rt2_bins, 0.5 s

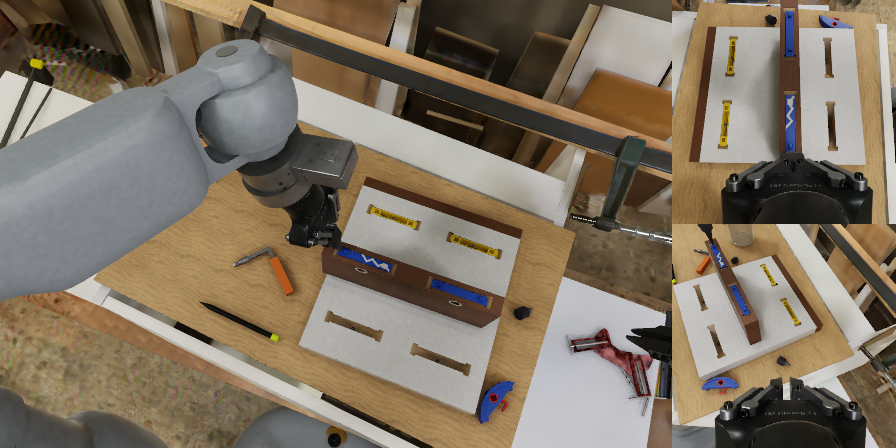R 399 -263 573, 20 49 -85, 93 -38 0, 9. L 372 109 512, 2 -33 -94, -100 -9 1, 0. Camera 167 18 1161, 34 15 -93, 42 -91 0

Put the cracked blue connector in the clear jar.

0 128 128 128 128 128 128 234 129 115 119 128 128 128 255
